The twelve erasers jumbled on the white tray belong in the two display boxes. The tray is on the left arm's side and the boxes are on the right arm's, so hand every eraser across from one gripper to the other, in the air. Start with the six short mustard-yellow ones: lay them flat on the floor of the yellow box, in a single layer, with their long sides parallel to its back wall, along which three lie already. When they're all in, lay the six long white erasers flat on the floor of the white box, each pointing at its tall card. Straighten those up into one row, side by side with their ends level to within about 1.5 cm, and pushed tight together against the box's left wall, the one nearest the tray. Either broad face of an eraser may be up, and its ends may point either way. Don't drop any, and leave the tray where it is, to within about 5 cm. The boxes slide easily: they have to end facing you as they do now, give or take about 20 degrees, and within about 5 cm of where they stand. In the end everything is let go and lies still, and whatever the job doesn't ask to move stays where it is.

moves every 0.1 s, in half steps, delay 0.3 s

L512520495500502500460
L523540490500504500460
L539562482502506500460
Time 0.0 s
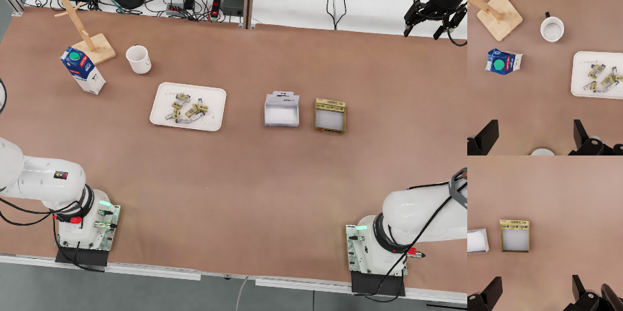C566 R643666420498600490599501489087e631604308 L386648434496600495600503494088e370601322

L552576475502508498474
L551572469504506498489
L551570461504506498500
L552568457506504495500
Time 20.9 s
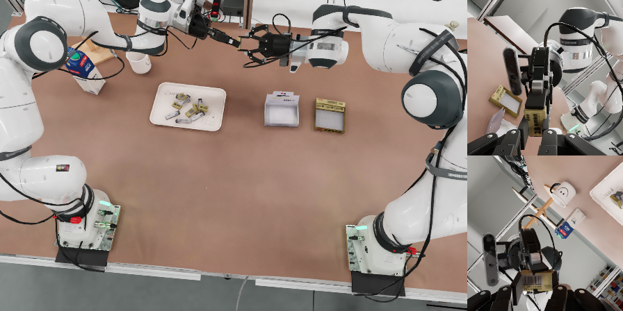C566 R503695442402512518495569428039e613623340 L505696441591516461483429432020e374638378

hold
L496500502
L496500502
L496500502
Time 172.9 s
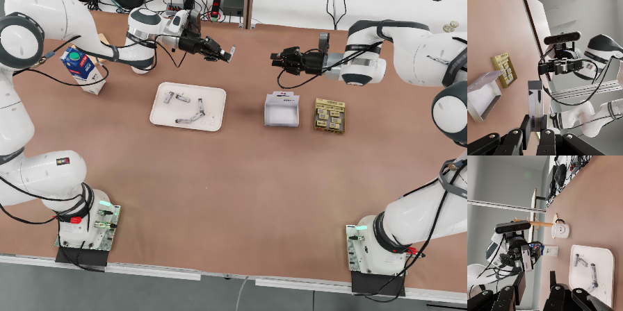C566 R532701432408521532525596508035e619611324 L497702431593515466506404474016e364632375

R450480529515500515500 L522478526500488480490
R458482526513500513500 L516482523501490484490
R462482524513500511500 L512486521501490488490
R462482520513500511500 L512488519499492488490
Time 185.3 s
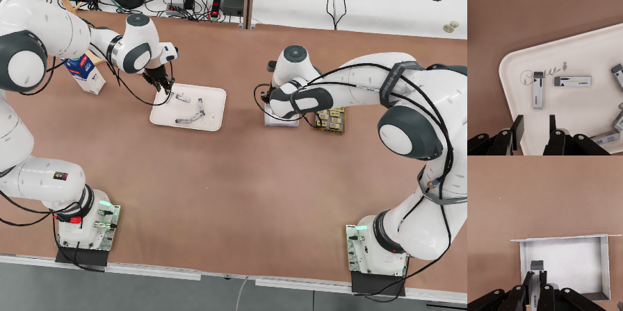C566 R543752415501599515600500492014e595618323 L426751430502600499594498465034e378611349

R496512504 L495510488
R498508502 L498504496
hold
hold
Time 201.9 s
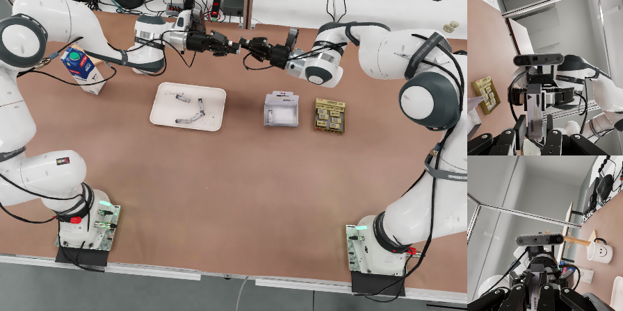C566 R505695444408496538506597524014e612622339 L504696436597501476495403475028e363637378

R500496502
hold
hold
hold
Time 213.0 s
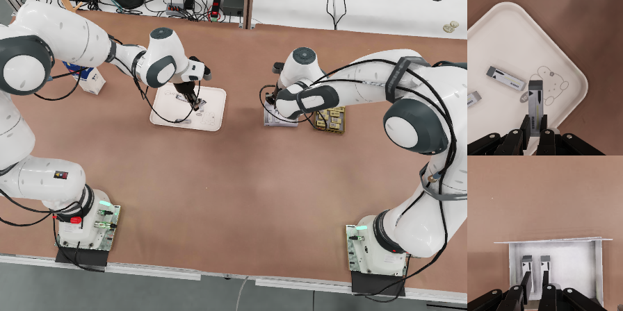C566 R546751415492599513599509493018e601616325 L461747410523596485561474425015e380612350

R487422513488498549500 L562414542473486448490
R475424516493498551500 L571418550473484446490
R470422521497498553500 L577424555473484444490
R467422529501500554500 L582432561471484442490
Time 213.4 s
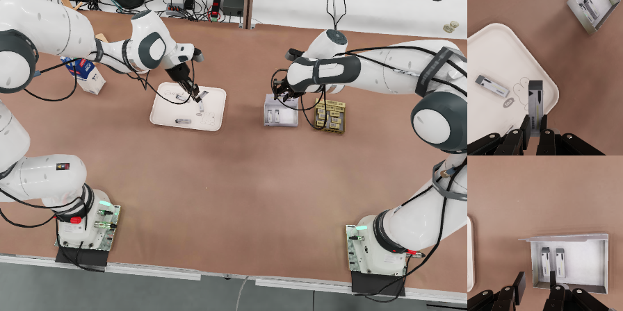C566 R546739416467594506594534492035e610612322 L466734411543586474558451435015e375611349

R463422534505500554500 L584434567470482438490
R457422540509502553500 L587434570472482436490
R454422546511502553500 L585434574474480436490
R450424551515504553500 L583432575474480436490
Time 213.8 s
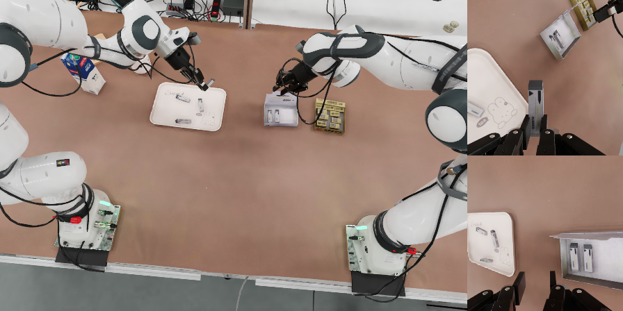C566 R541728418442581506581559491035e615610321 L476723416563571468550432446015e370614354

R449426555517506553500 L581428577476478436490
R447432557521506550500 L577426577478478436490
R445436561523508550500 L576424579478478436490
R444440565525508548500 L570426580480478436490
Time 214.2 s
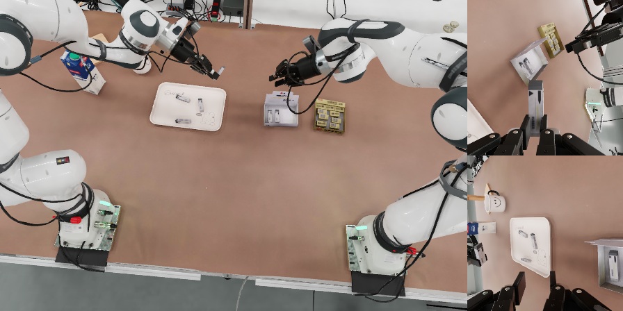C566 R535717422422562513561579494035e617609321 L487714422581549466534415459015e366621364

R444448567526510548500 L566430580480476438490
R444450571528510548500 L555438577483478443490
R446456573528512544500 L545448572485478451490
R460468564519508534500 L528464564491482463490
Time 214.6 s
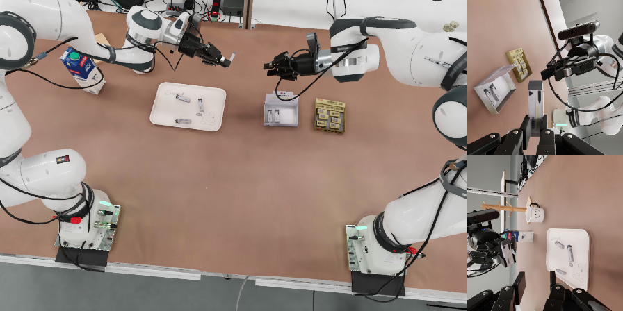C566 R527707426411538524540592503035e618610323 L498703428592523469513406469015e362630372

R465474561517508529500 L513478553493484472490
R469474559517506527500 L502488546494486482490
R471472555516508525500 L498492540495488486490
R475476553514506521500 L497494536497488488490
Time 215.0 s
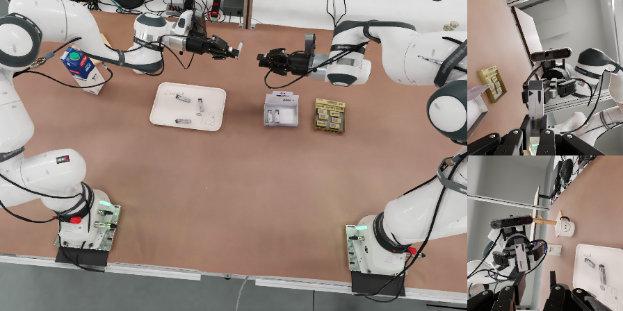C566 R521701431407519532524596512035e617612327 L504697432596506472499404473015e361637378

R482486546509504515500 L497494534497488488490
R486488543507504515500 L497500528497490490490
R486488543507504515500 L496504522497492494490
R486486543509504515500 L499506514498494498490
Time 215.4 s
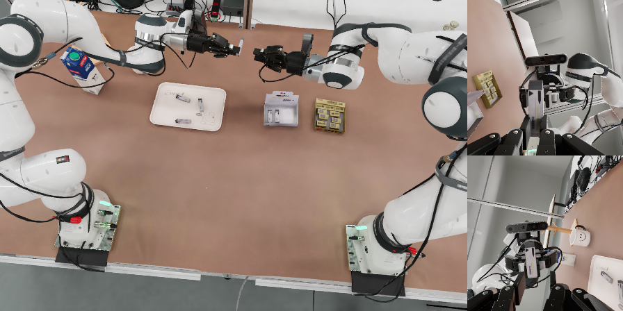C566 R517697434407508536516597518035e617614330 L505696434597503474496404474015e360639379

R484488544509504515500 L503502506
R484488544509504515500
R488492541507504513500 L504498496
R492496539505504510500
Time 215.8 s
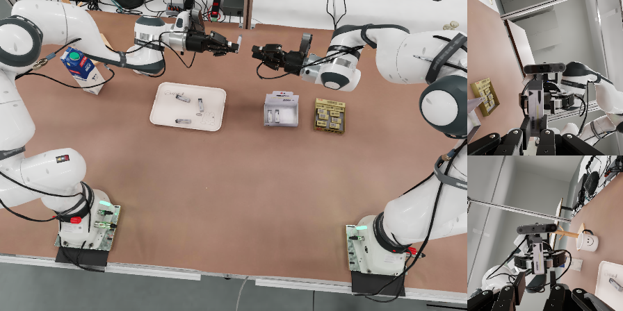C566 R516695435407502537511597522035e617615331 L504697437597499478493403476015e358642380

R495498537503502508500 L500502496
R495498535501502506500 L498504498
R495498533501502506500 L498504496
R497498532501502506500 L498504496
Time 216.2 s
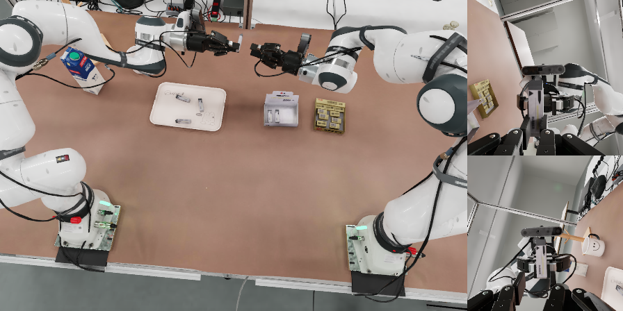C566 R515695436408499538509597524035e617616332 L505696437598499478493403476015e358642381

R497502528 L498504496
R498504522 L498504496
R497504512 L498504496
R496500502 L498504496
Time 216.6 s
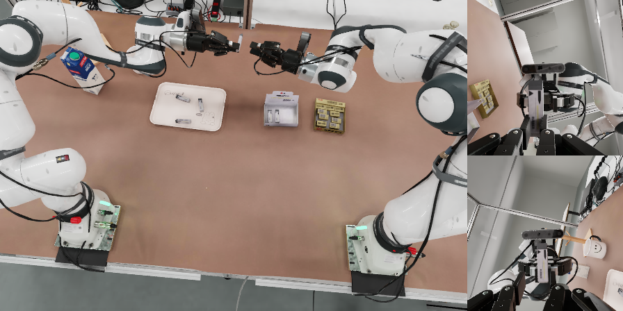C566 R515694439408497539508597524035e617617334 L505696437598499478493403476015e358642381

R498498496 L498504496
R499496494 L498504496
R501496494 L500504496
R503496494 L499504494
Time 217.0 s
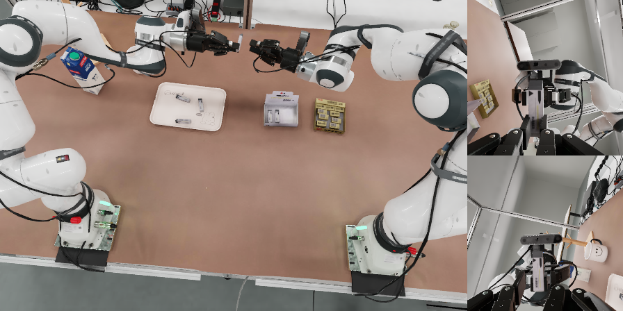C566 R514695441408496540506597524035e617619337 L504696438598499478494403475015e358642381

R503496494 L501502494
R503496494 L502500496
R503496494
R503496494
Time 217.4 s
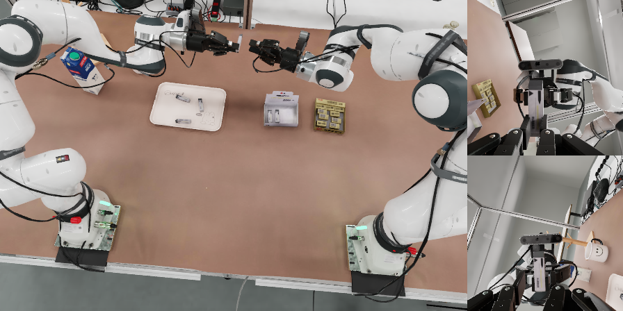C566 R514695441408496539506597524035e617619337 L504697437598501478495403475015e359641380

R503496494
R503498494
R503500494
R503504494
